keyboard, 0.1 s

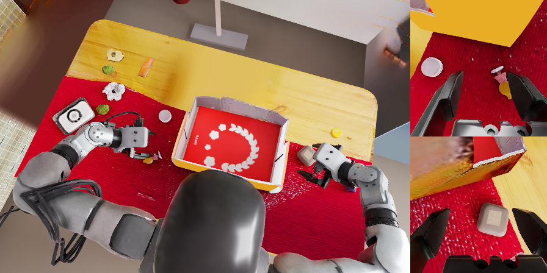R 286 732 167, -51 73 45, 59 -9 81, 81. L -157 726 207, 67 74 6, -3 11 -99, 55. Camera 787, 0 95 31, 100 1 0

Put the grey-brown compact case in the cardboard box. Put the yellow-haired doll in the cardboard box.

R> d5 w1 k2 e3 L> a7 s6 k1 q2 j1
